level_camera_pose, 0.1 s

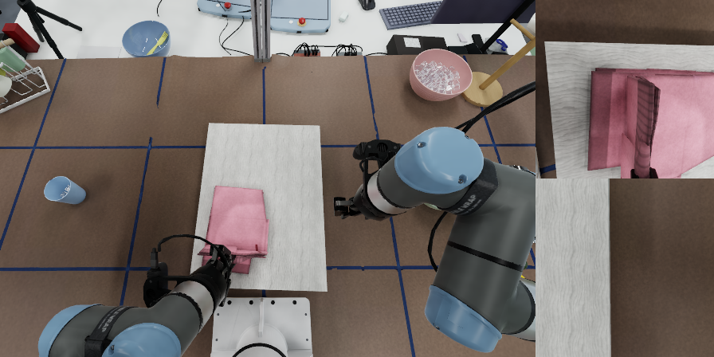R 197 577 123, 0 100 0, 100 0 -3, 52. L -90 626 23, 21 89 41, 2 -42 91, 12. Camera 797, 0 94 34, 100 0 0
R549644281500600500600500497052 L478657256521589541502458591012

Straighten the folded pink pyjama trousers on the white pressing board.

L477661252520589541503458591052
